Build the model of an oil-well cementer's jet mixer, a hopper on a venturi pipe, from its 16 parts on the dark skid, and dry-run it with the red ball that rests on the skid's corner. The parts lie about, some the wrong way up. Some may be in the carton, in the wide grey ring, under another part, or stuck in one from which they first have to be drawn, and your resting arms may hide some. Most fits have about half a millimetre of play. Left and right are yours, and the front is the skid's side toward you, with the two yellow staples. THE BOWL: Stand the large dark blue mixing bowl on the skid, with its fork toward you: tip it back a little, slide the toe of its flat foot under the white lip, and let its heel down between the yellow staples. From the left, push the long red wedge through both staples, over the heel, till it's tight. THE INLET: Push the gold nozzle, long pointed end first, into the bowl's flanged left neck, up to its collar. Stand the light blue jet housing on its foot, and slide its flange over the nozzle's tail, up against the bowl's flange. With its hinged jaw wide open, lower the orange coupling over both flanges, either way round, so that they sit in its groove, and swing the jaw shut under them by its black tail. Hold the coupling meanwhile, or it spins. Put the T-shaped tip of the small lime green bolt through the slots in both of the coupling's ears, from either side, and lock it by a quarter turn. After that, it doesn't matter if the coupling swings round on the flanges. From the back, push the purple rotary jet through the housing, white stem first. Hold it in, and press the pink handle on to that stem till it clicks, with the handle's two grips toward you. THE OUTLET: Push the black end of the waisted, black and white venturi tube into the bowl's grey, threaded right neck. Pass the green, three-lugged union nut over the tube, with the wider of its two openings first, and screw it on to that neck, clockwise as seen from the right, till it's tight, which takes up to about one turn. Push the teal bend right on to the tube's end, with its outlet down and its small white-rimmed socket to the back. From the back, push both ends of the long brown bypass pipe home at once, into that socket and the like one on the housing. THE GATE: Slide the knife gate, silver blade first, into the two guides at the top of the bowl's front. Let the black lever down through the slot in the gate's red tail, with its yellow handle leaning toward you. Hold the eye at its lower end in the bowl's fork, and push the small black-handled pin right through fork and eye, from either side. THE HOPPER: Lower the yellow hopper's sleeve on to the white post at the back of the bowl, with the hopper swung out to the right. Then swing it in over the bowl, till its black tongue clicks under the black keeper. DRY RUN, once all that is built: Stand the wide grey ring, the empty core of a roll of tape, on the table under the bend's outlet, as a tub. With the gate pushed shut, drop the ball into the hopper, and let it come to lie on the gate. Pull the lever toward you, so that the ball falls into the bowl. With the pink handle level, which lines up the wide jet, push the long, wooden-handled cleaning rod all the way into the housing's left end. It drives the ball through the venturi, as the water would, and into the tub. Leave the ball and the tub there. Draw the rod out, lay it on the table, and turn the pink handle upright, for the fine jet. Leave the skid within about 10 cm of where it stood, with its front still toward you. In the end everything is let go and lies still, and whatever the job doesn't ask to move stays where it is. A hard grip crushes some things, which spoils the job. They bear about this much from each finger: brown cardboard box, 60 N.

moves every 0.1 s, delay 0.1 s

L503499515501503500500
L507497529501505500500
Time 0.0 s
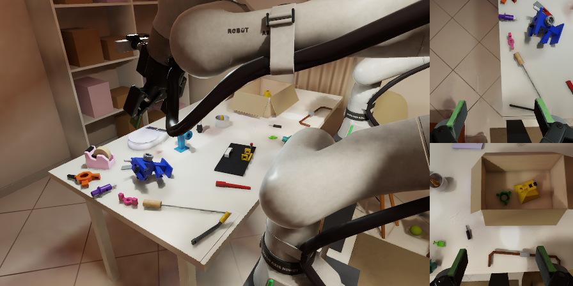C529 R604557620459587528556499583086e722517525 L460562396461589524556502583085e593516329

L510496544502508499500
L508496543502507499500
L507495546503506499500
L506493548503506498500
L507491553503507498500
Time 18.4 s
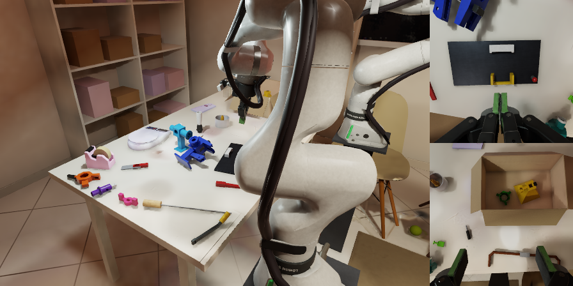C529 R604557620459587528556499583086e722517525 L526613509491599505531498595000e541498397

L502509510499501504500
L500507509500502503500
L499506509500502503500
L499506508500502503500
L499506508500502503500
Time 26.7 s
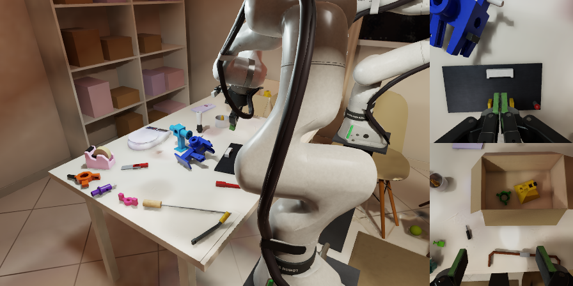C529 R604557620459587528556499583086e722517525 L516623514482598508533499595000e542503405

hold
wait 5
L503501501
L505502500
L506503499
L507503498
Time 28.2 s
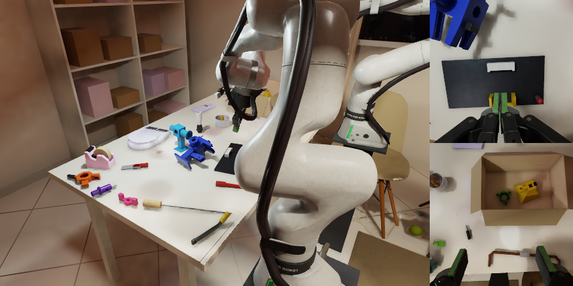C529 R604557620459587528556499583086e722517525 L520624512482598507534500594000e543503404

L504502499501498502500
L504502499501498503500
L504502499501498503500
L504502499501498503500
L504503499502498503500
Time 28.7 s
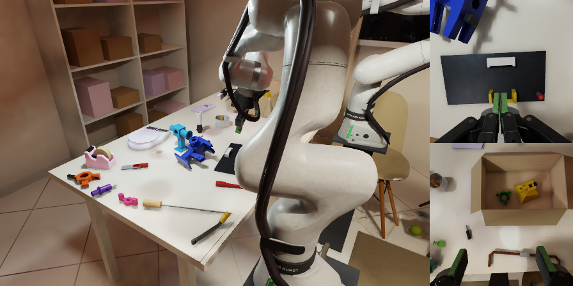C529 R604557620459587528556499583086e722517525 L523625511482598506534500594000e544503404

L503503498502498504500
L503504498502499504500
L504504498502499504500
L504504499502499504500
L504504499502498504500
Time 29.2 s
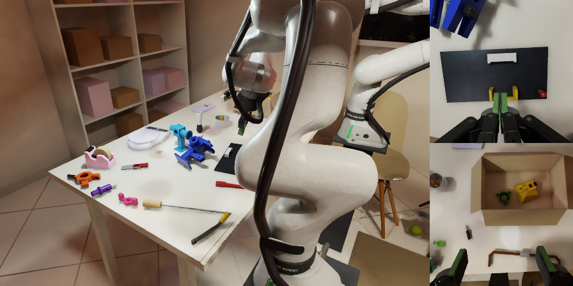C529 R604557620459587528556499583086e722517525 L525627510480598506534501594000e545503404

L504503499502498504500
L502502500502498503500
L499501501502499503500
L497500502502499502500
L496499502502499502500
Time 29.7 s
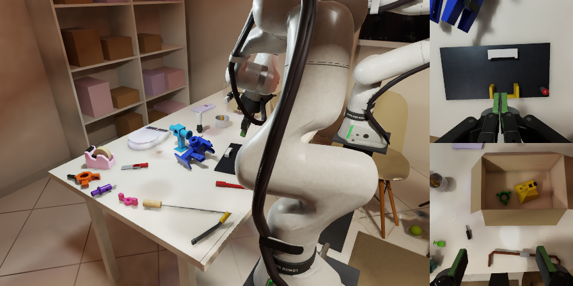C529 R604557620459587528556499583086e722517525 L527628509478597506534502594000e546503404

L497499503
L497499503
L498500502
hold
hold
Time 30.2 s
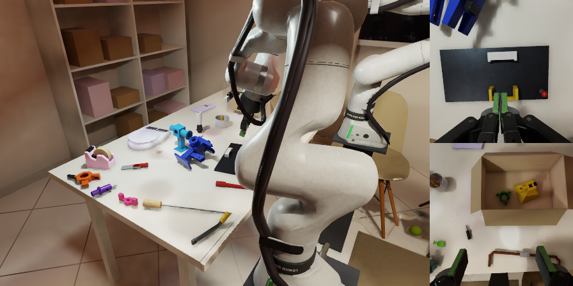C529 R604557620459587528556499583086e722517525 L526628509476597508533501594000e546503403

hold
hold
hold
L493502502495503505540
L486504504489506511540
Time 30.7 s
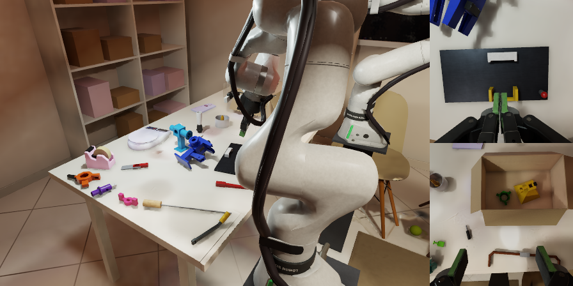C529 R604557620459587528556499583086e722517525 L526628509476597508533501594001e546503404

L480506507484509516540
L477507513482510518540
L477510517480511519540
L476512518478512519540
L475512519477512518535
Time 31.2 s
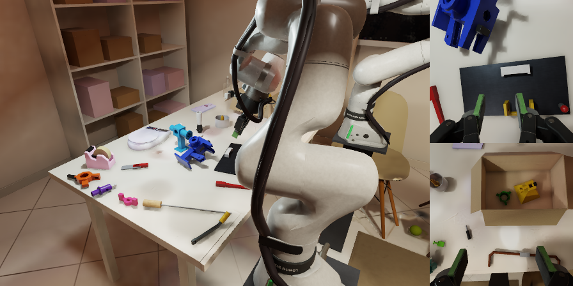C529 R604557620459587528556499583086e722517525 L519628508459591495540523589045e549507409

L475512519476512518526
L475512519476511517516
L476511519475511517507
L477511519474510516500
L477511518474510516500
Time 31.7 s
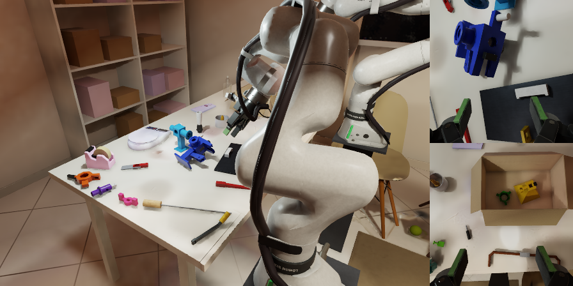C529 R604557620459587528556499583086e722517525 L510631511439577480542553574075e553519421

L478511518473509516500
L478511518473508515500
L481511517473507514500
L484511516476506512500
L487511514478505510500
